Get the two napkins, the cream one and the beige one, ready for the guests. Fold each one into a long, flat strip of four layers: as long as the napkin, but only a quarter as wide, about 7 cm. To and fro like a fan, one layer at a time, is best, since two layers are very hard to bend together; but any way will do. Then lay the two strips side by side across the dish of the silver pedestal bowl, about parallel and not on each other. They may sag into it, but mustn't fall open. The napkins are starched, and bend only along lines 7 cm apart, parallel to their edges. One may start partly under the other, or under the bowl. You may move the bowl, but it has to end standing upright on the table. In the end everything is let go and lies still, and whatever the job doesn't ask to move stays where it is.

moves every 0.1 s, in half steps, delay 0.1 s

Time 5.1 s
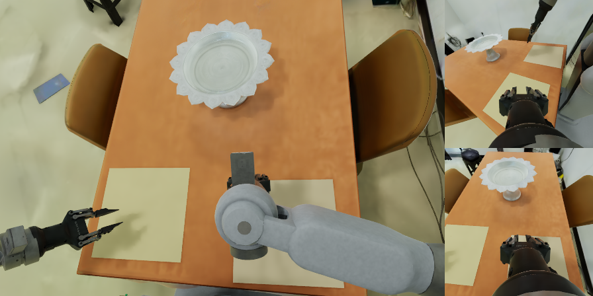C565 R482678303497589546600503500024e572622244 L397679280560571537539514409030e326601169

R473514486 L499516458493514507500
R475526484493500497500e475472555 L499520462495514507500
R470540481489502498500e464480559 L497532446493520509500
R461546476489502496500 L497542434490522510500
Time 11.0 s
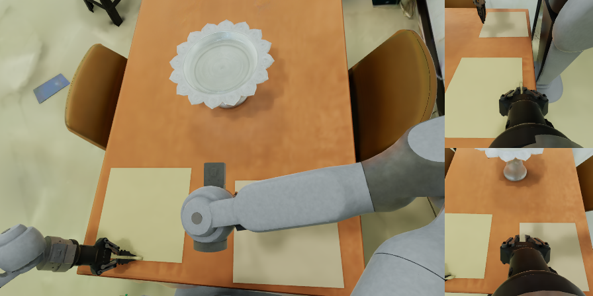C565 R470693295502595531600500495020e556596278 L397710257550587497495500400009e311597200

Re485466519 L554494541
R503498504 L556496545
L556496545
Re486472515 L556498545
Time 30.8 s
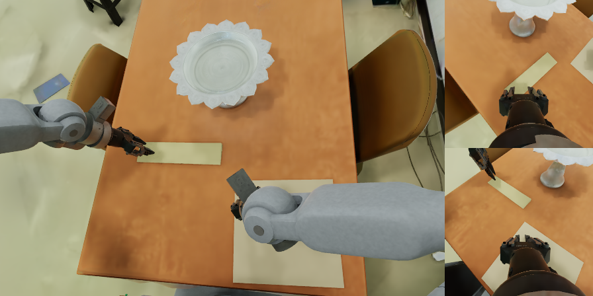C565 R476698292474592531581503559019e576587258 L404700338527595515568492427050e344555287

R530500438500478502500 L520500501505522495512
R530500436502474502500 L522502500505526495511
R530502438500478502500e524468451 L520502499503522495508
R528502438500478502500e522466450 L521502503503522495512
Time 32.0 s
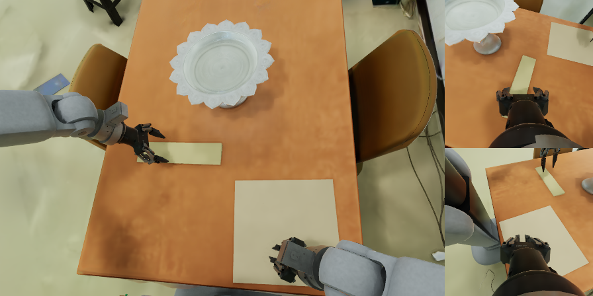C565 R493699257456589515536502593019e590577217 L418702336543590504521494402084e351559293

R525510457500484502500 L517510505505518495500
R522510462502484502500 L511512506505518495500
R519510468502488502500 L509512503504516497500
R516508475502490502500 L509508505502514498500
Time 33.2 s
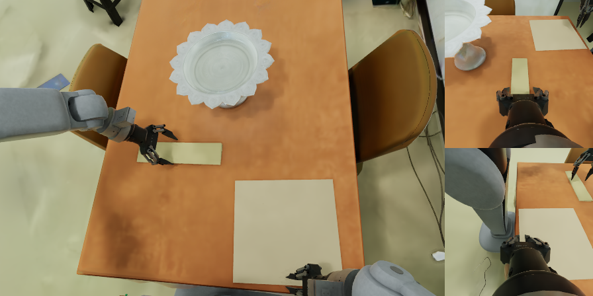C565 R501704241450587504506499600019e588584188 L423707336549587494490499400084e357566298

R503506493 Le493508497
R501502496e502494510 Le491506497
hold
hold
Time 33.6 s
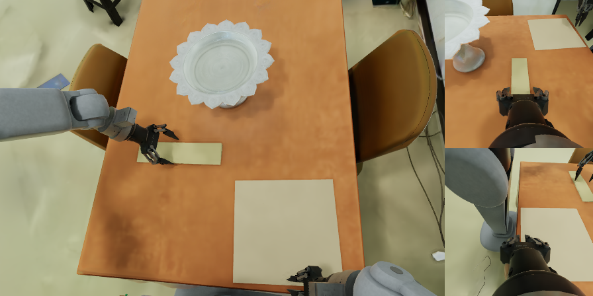C565 R502705240450587503504499600019e588583189 L424707336549587494488499401084e357567298

hold
hold
hold
hold
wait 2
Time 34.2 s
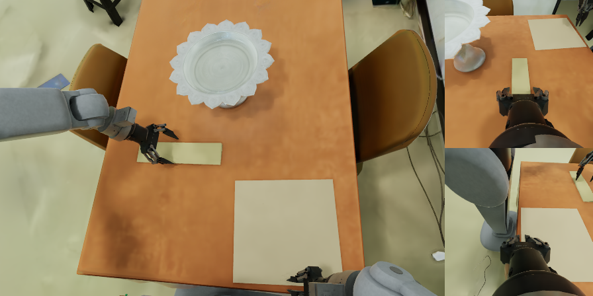C565 R502705240450587502504500600019e588583190 L424707336549587494489499401084e357567298

L500506500
L500512500500498500500
L500510500
L500510502502496498500
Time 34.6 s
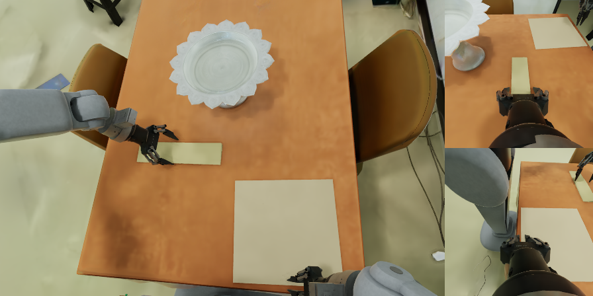C565 R502705240450587502504499600019e588583190 L423709336548587494489499401084e357568298

L500512502
L500510498500496500500
L502508502
L502508502
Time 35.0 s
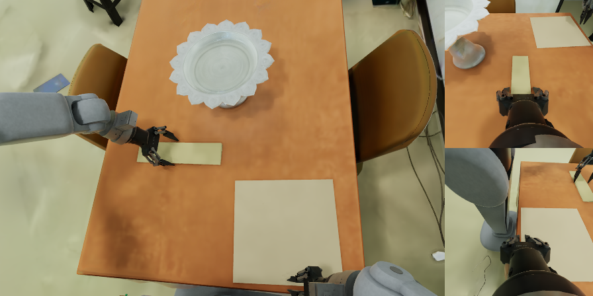C565 R502705240450587502504499600019e588583190 L423711336549587496492500400084e356569298

L502510500
L502508502
L504508501
L500500500
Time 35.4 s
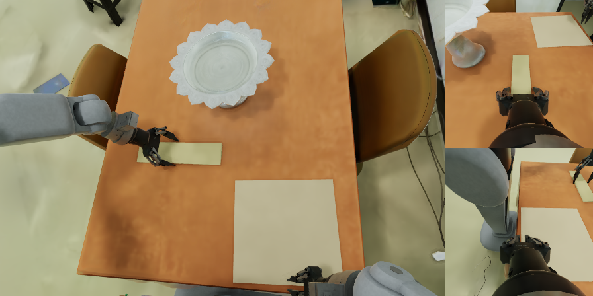C565 R502705240450587502504499600019e588583190 L423712337549587496492500400085e357570298

L500500500
hold
hold
L500500500500500500490
L500500500500500500490
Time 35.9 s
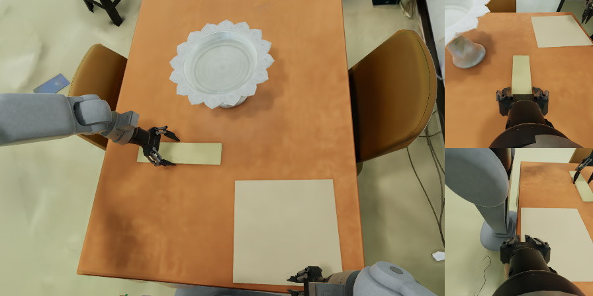C565 R502705240450587502504499600019e588583190 L423712337549587496492500400084e357570298

L500500498500500500484
L499502496500500500488
L497502496500500500492
L497502496
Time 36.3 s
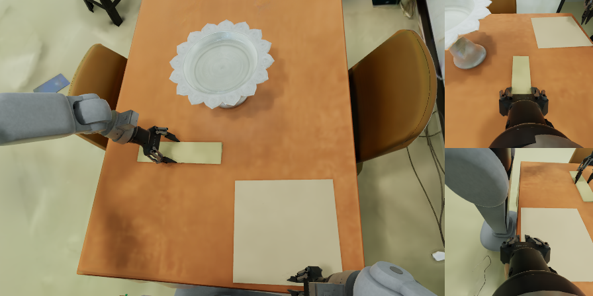C565 R502705240450587502504499600019e588583190 L424711337550587496492500400070e357570298

L497494496
L497488496
L500476498500500500507
L502466500
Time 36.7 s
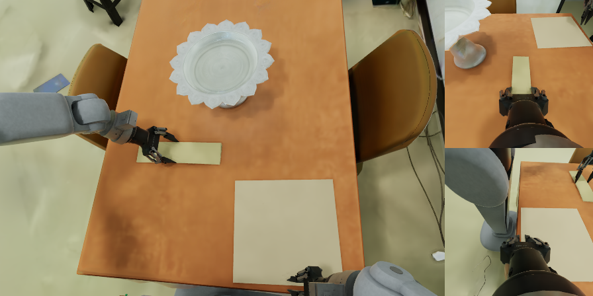C565 R502705240450587502504499600019e588583190 L423710337549587496492500400070e356569298

L502462500
L502464498
L502478498
L502492498
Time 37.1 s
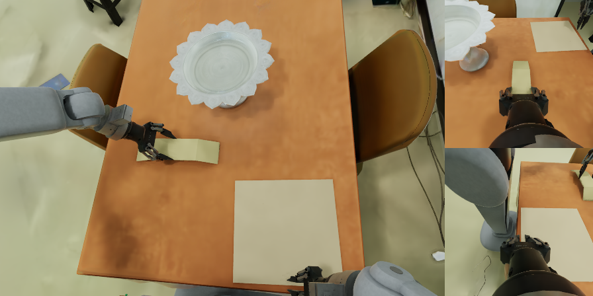C565 R502705240450587502504499600019e588583190 L423704337549587496492500400070e354564296

hold
hold
hold
hold
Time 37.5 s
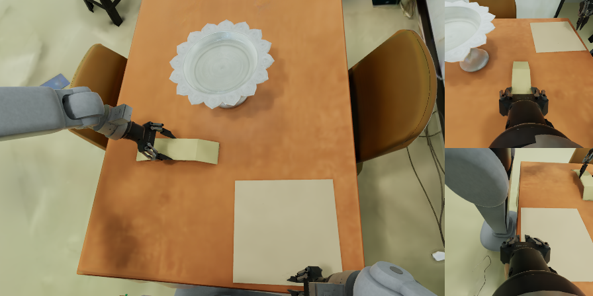C565 R502705240450587502504499600019e588583190 L423703337549587496492500400070e354564296

hold
hold
L495474493
L489452486
L484420478500496500500
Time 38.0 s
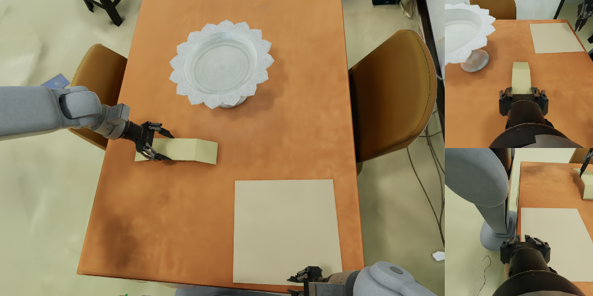C565 R502705240450587502504499600019e588583190 L422700336550587496492500400070e352561294

L483400471500492500500
L490386477500490500500e433444430
L494388479498490500500e435456428
L506384497500488498500
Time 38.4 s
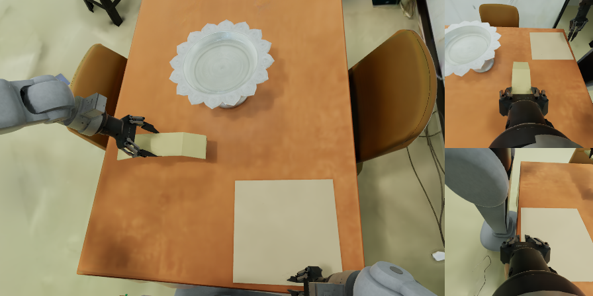C565 R502705240450587502504499600019e588583190 L418680332549587499499500400070e342549283

L512384510502488498500
L522392533502488498500
L529402548502488500500
L537418571502488502500e520488513
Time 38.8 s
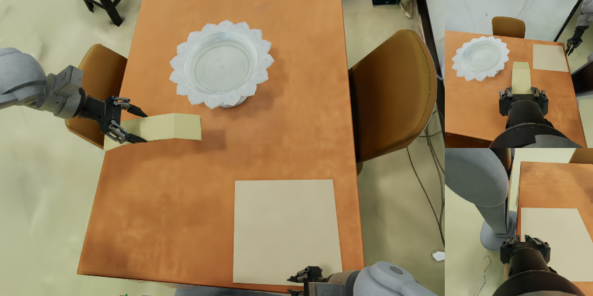C565 R502705240450587502504499600019e588583190 L421658335550587503509499400070e337542275

L545430586502488500500e533496529
L545460582502488500500
L537478575502490502500
L534488569500492500500
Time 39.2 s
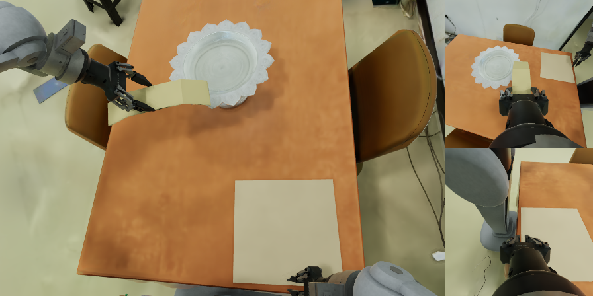C565 R502705240450587502504499600019e588583190 L429646350549587508517500401070e344539279

L522492547
L520498547502494500500
L530502556500490500500
L540502568502490502500
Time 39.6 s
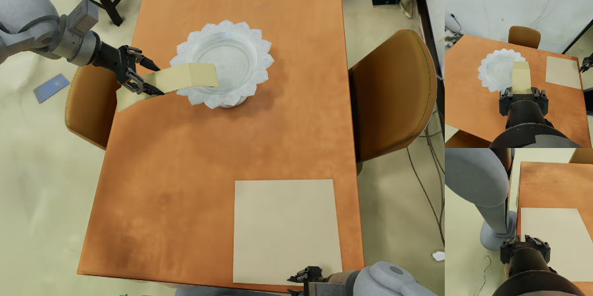C565 R502705240450587502504499600019e588583190 L435645359549587510521499402070e351540285

L523502549502494502500
L522506547502494500500
L530512558500492500500
L540516566500492500500
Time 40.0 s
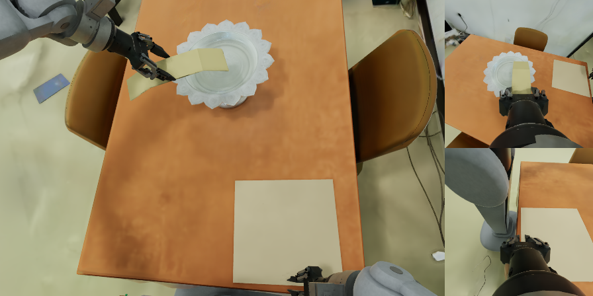C565 R502705240450587502504499600019e588583190 L441646370548587513526500403070e359543291

L522508547502494500500
L520512545502492500500
L530518556500492500500e556524529
L539524562500492500500e569532533
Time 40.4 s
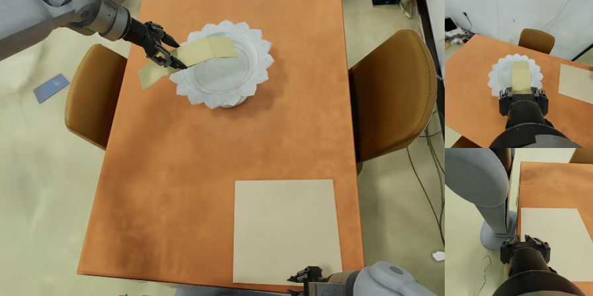C565 R502705240450587502504499600019e588583190 L447649379548587515531500405070e368547297

L518514548502494502500
L516516546502492502500
L524522547500492500500
L530524544500494500500
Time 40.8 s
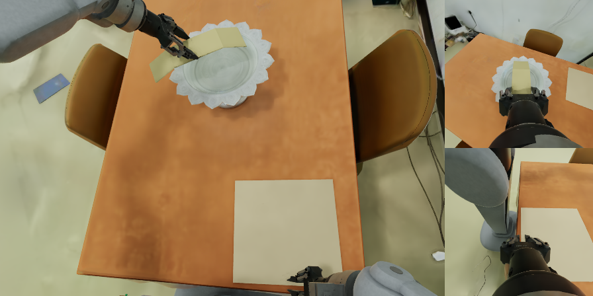C565 R502705240450587502504499600019e588583190 L453652389546587517535500406070e378552301

L519516541500494500500
L514508532
L511510527502494500500
L510510523502494500500
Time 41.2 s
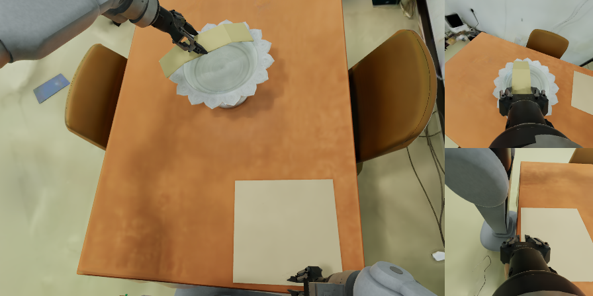C565 R502705240450587502504499600019e588583190 L456656395546587519538500408070e386559304

L511510516
L510508512500496500500
L508508513
L508508513500496500500
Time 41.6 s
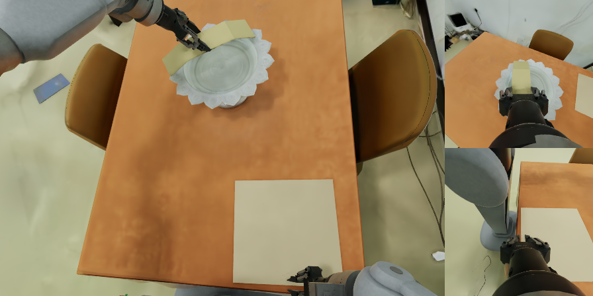C565 R502705240450587502504499600019e588583190 L458657398545587521541500409070e389562305

L508508513
L508504511
L505504505
hold
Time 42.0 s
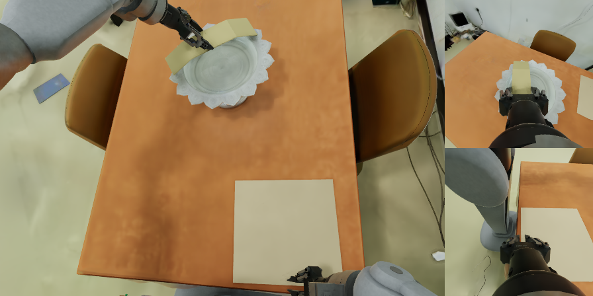C565 R502705240450587502504499600019e588583190 L459658400545587521542500409070e391564306

hold
hold
L513504482
L524506461
L533506444
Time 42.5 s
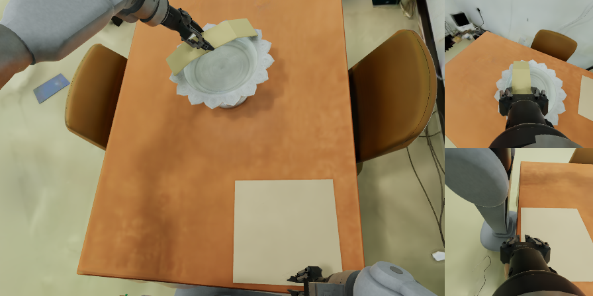C565 R502705240450587502504499600019e588583190 L460659399545587522543501410070e390563306

L533508442
L534508441
L533506444
L533506444
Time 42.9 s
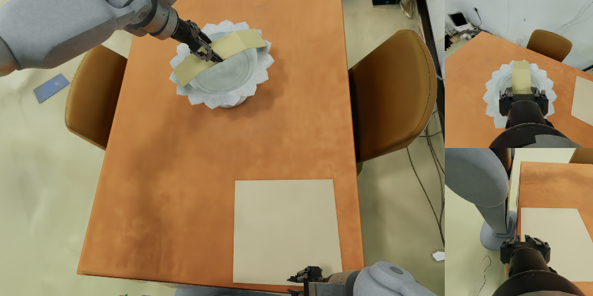C565 R502705240450587502504499600019e588583190 L466660389545587522543501410070e386558304

L531506444
L520516464
L507526485
L500534498
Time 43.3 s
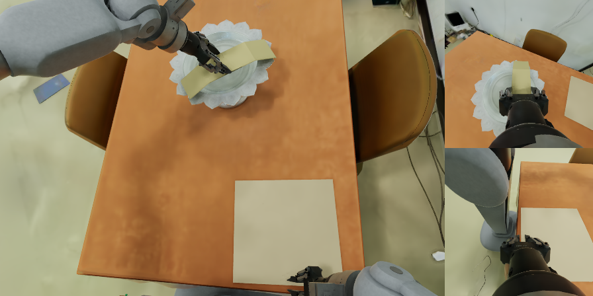C565 R502705240450587502504499600019e588583190 L471662381545587521542500409070e384556304

L498536500
L500532502e513510504
L500530502e513508504
L498526502
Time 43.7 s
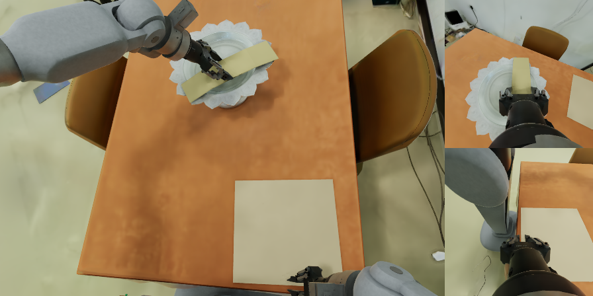C565 R502705240450587502504499600019e588583190 L471669380545587521542500409070e385559305

L496524501
L498512500500498500514
L500504500500498500513
L500502500500500500509
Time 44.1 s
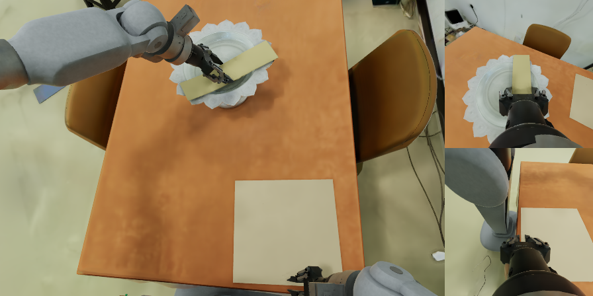C565 R502705240450587502504499600019e588583190 L471672381545587521543500410076e386561305

hold
hold
hold
hold
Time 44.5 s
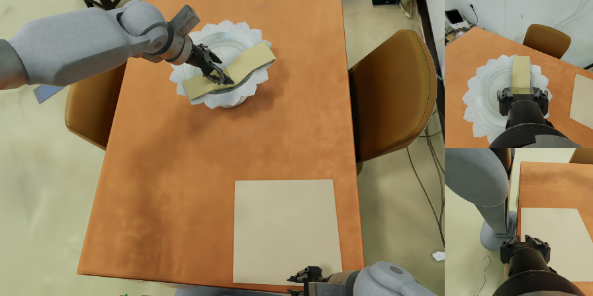C565 R502705240450587502504499600019e588583190 L471672381545587521543500410082e386561305

L495486497
L489470494
L483452493
L482444491
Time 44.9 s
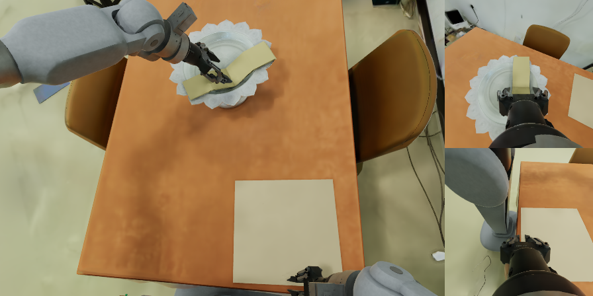C565 R502705240450587502504499600019e588583190 L469669380545587521543500410082e384559304

L492462467498488500500
L501484445496478503500
L508500417494482503500
L507498413494484503500e485458482
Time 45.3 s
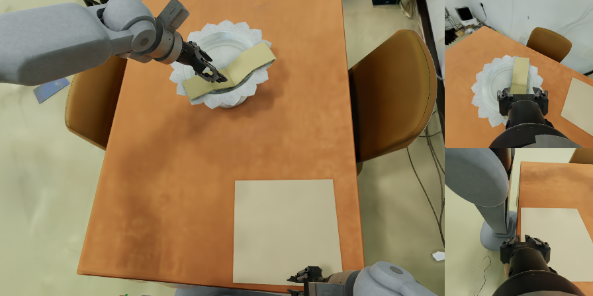C565 R502705240450587502504499600019e588583190 L467663374541587526553500415082e378552301

L501496415494484503500e490454479
L501498445498494502500
L499502445498494500492
L492500441498484502492e495468485
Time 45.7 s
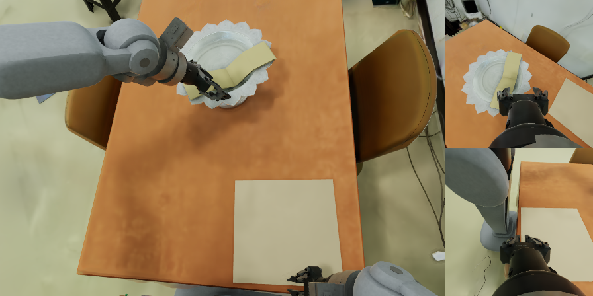C565 R502705240450587502504499600019e588583190 L468662361538588527561498421081e376545298

L498498417494484503494e499462482
L501500445496494503500
L497502448498492502489
L492498441498484502489
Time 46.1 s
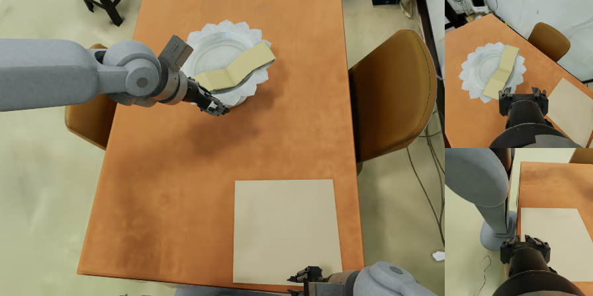C565 R502705240450587502504499600019e588583190 L467662350534590529569498427073e375541296

L496500416496486501492
L492502418496484501488
L488504419496484503489
L490504419496486503492
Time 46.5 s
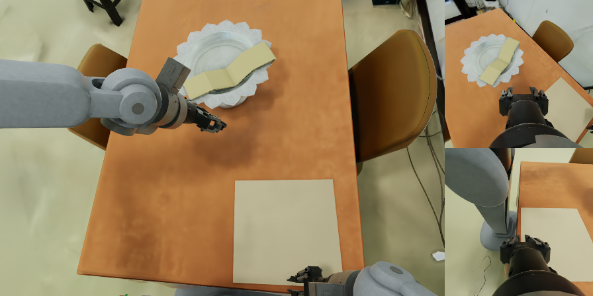C565 R502705240450587502504499600019e588583190 L465663336529590532578497437058e373538294

L486506419496484503487e480516503
L484508420496484503489e475530508
L486512417494484501492
L482516420494486501488
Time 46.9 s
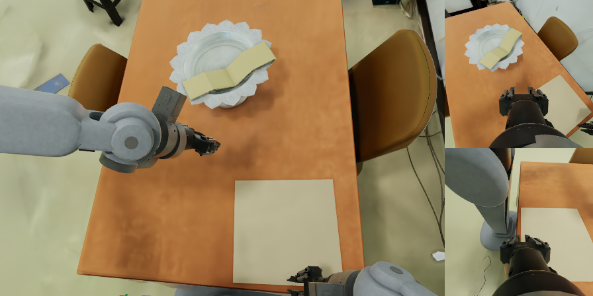C565 R502705240450587502504499600019e588583190 L461664322523591534585498448044e370541295

L477518423496486503489e480544516
L475520423494484503492e477562520
L475526425494484501488
L472530432496484503489
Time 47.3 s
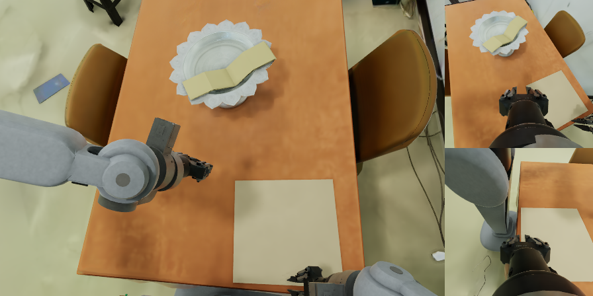C565 R502705240450587502504499600019e588583190 L457667308518592534591498459032e367549297

L468534430494484503492e487568518
L467540439494484503495e479590520
L466548445494482501500
L467548449496484501500
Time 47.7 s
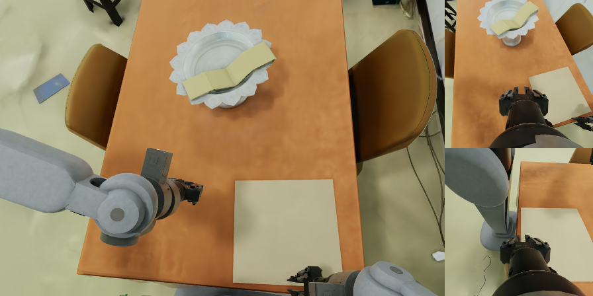C565 R502705240450587502504499600019e588583190 L450675297512593534596498472022e366561300

L469554461496484503500e498568511
L477556472494486503500e497574509
L482550481494488503500
L484538491498490502500
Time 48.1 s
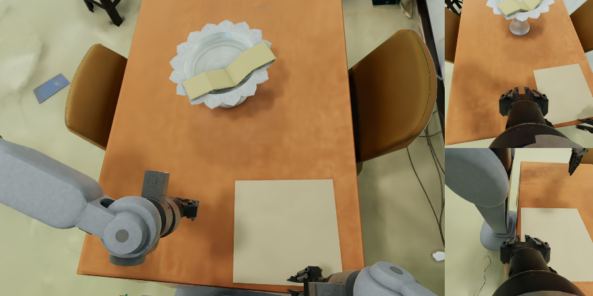C565 R502705240450587502504499600019e588583190 L445685290507594532598499483021e366572302

L488526492498492502500
L493522495498492502500
L498522498498490500500e502532502
L498520498498492500500e498532500
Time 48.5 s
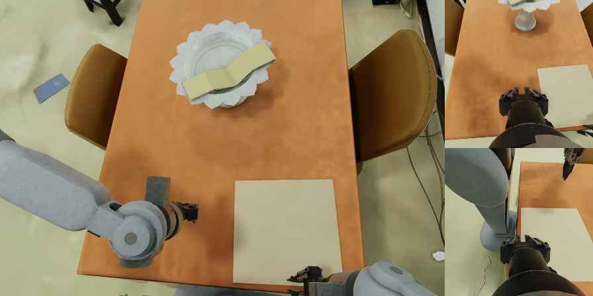C565 R502705240450587502504499600019e588583190 L443691289504595532599499489021e368577303

L498516500498492500500
L498514502500492502500
L498514500500492502500
L498516498498494500500
